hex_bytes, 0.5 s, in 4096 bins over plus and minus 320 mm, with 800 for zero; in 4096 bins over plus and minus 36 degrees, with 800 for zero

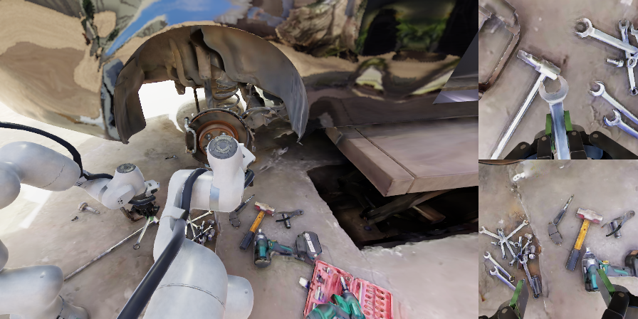R -26 587 591, 3 87 49, 100 -4 -1, 88. L -444 898 692, 0 100 7, 100 0 -6, 16. Camera 980, 0 61 79, 100 0 0

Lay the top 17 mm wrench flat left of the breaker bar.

8008008008008008000006D84977B07F482390DFFF
